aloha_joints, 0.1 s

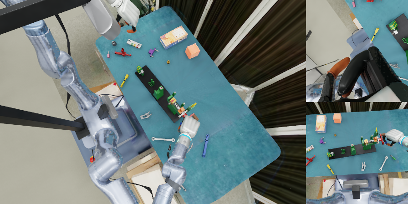R joints 12 -49 64 -117 63 11 -152, 371 -238 211, -29 48 -83, 88 48 -3, 13, tips -34 96 109, -57 109 137, -43 77 79, -57 76 66, -73 78 56. L joints -135 -20 72 -77 155 67 -97, 334 306 402, -52 0 -86, 70 -57 -43, 29, tips 13 93 120, 35 125 142, 30 83 80, 44 81 69, 59 84 56. Camera 197 -224 1051, 12 20 -97, 87 -50 0
[-2.348, -0.349, 1.259, -1.340, 2.700, 1.173, -1.696, 0.29, 0.013, 0.093, 0.120, 0.035, 0.125, 0.142, 0.030, 0.083, 0.080, 0.044, 0.081, 0.069, 0.059, 0.084, 0.056, 0.211, -0.855, 1.110, -2.048, 1.095, 0.195, -2.646, 0.13, -0.034, 0.096, 0.109, -0.057, 0.109, 0.137, -0.043, 0.077, 0.079, -0.057, 0.076, 0.066, -0.073, 0.078, 0.056]

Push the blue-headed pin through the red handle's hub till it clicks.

[-2.348, -0.349, 1.259, -1.340, 2.700, 1.173, -1.696, 0.32, 0.013, 0.094, 0.120, 0.035, 0.124, 0.141, 0.030, 0.083, 0.080, 0.044, 0.081, 0.069, 0.059, 0.084, 0.056, 0.288, -0.906, 1.219, -2.013, 1.137, 0.390, -2.508, 0.00, -0.034, 0.096, 0.109, -0.057, 0.109, 0.137, -0.043, 0.077, 0.079, -0.057, 0.076, 0.066, -0.073, 0.078, 0.056]
